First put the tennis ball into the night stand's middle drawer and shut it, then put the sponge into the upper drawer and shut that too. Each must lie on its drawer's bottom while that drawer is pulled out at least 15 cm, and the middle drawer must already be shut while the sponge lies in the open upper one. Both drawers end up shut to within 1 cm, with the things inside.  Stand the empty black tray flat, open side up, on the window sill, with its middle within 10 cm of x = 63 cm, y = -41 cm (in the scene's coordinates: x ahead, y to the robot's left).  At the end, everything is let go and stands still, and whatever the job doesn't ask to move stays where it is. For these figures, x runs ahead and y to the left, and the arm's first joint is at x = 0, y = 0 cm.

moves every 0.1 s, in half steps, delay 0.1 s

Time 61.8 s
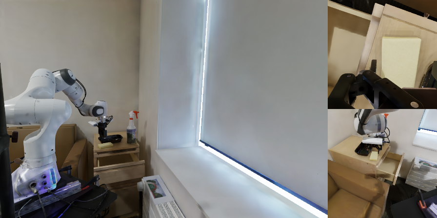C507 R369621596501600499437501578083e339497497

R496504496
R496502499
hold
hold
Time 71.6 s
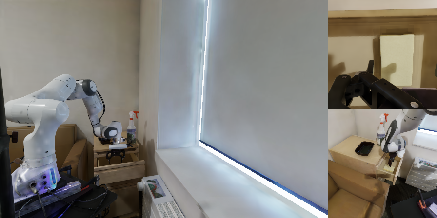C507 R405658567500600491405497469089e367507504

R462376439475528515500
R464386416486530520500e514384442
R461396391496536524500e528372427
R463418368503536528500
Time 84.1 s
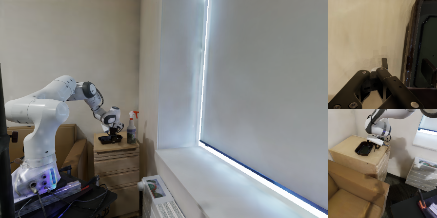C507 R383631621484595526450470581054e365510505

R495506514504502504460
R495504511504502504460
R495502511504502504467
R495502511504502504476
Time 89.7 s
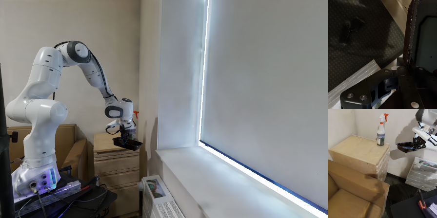C507 R431608534489597520529484594010e378462468

R544476440494522503491
R552476434494524503491
R538478445496520504491
R543478444496520502491
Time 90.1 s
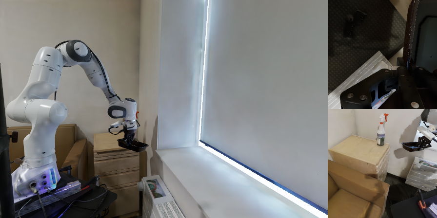C507 R441607527493598519538485591010e379461466

R545478444496522502491
R555478439496526499491
R543480449497522500491
R548482452497522497491
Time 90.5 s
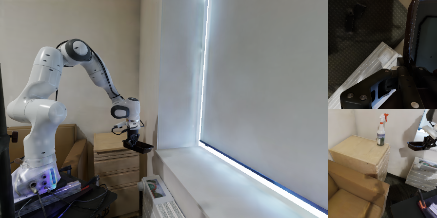C507 R450606520497598517547486587010e381461465

R555484453497524497491
R567484450496528496491e518496484
R554488458497522497491e517498485
R563490463498524496491
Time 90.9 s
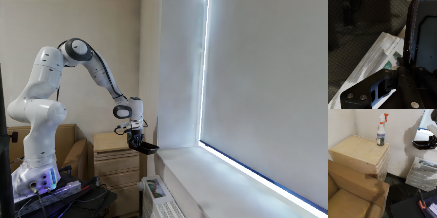C507 R459605513502599517556485582010e383461464

R570492470497526494491
R581494473498530493491
R566496477497524494491
R573498484498526496491
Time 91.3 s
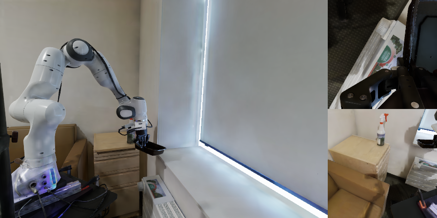C507 R470604509508598516564483575010e386462465

R580496491500530494491
R593496495501534493491
R575496497501526493491
R577500507501526493491
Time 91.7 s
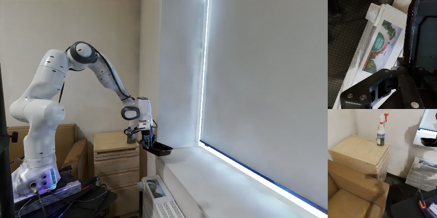C507 R481604507514598515572480567010e389466468

R581500516504528493491
R593500525505532491491
R575500519504526493491
R578502522504526493491
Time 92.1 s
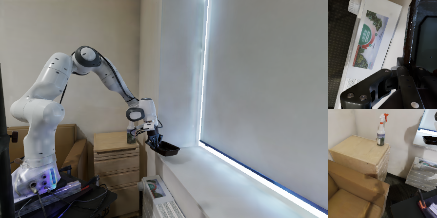C507 R492604509520597514578476557010e392470473

R583502526504528493491
R594500532507532493491
R577498526506526494491
R573518522504524496491
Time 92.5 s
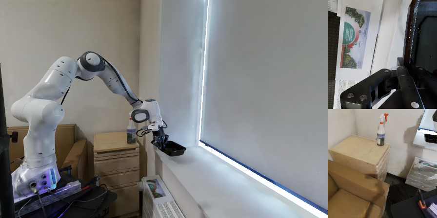C507 R502605513525596513583471547010e396477478

R566534521504522496491
R560540518504520496491
R544544515504514498491
R530542512504510498491
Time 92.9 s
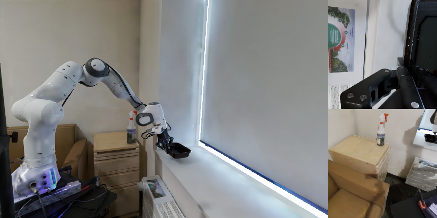C507 R510610515529595512586469540010e400484482

R520532511504508498491
R516522510506506500491
R513508510504504501491
R510502510
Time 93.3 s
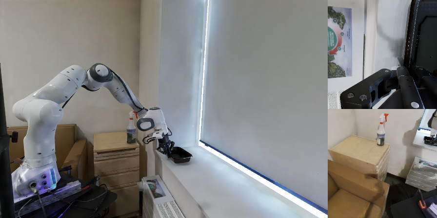C507 R512618516529595511587469538010e403490485

R512500508
R507504507
R506508506
R506514506
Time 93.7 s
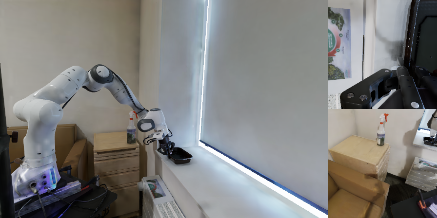C507 R513619516530595511587468537010e404491485

R504512504
R502510504
R500510503
R500510503
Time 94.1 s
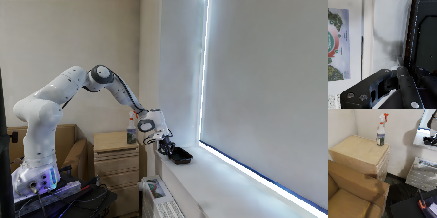C507 R513619516530595512587468537010e404492485

R500510503
R500510503
R500510503
R500510503
R500510503
R500510503501502501540
R500510503501502501540
R500508503501500501539
R506498503503500500530
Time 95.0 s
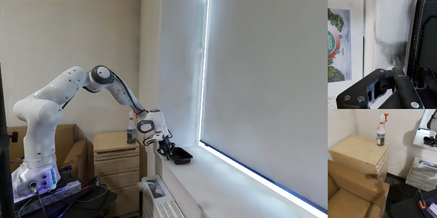C507 R513621517531595511587467536029e405492485

R501498501503500503521
R499500499502500504512
R489482495
R480462492
